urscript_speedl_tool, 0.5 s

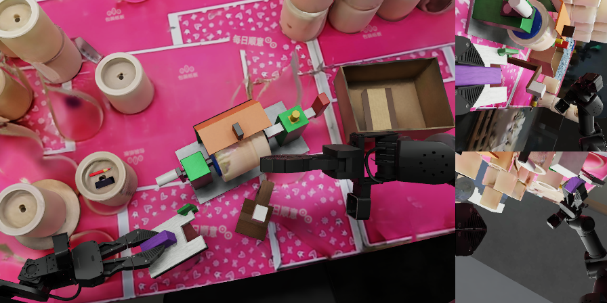R 75 690 150, -99 -12 -7, 14 -90 -40, 0. L -157 858 6, 91 28 30, 38 -29 -88, 24. Camera 1021, 0 97 25, 100 0 0

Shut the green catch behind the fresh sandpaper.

speedl(in_tool([0.000, 0.000, 0.000, 0.00, 0.00, 0.00]), a=5) # right
rq_move(255) # right
speedl(in_tool([-0.123, -0.062, -0.042, -0.04, -0.47, 0.48]), a=5) # left
rq_move(255) # left
